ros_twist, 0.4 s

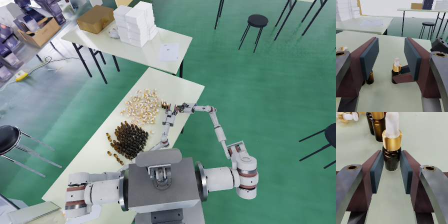R 703 -165 38, 49 65 -58, 80 -60 0, 22. L 652 -121 150, 94 -31 -16, -31 -95 2, 34. Camera -156 -25 1334, 54 -4 -84, -11 -99 -2

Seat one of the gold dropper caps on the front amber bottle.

right_twist: {linear: {x: 0.001, y: -0.001, z: -0.010}, angular: {x: 0.00, y: -0.01, z: -0.02}}
right_gripper: {position: 0.036}
left_twist: {linear: {x: -0.046, y: 0.026, z: -0.007}, angular: {x: 0.06, y: 0.19, z: 0.21}}
left_gripper: {position: 0.036}
